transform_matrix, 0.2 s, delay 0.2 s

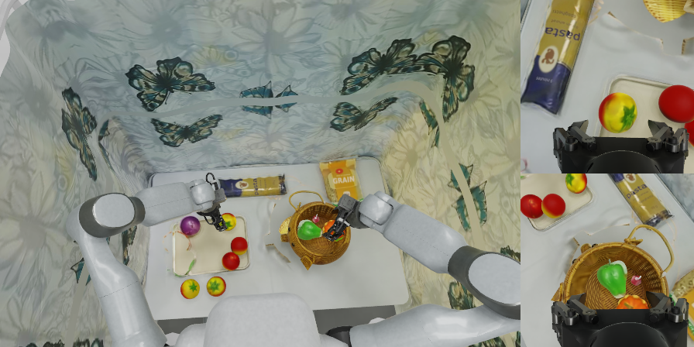R 385 -275 228, 15 28 -95, 87 -49 0, 89. L 472 102 101, 6 -17 -98, -96 -27 -1, 89. Camera 76 -46 1386, 41 -1 -91, -6 -100 -2
right matrix: 0.470 0.869 0.154 0.385 0.824 -0.495 0.275 -0.275 0.315 -0.002 -0.949 0.228; gripper: 0.089
left matrix: 0.259 -0.964 0.058 0.472 -0.949 -0.265 -0.170 0.102 0.179 -0.011 -0.984 0.101; gripper: 0.089

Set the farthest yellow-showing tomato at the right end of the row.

right matrix: 0.470 0.869 0.154 0.385 0.824 -0.495 0.276 -0.275 0.316 -0.003 -0.949 0.228
left matrix: 0.259 -0.964 0.055 0.474 -0.949 -0.265 -0.172 0.089 0.180 -0.007 -0.984 0.042
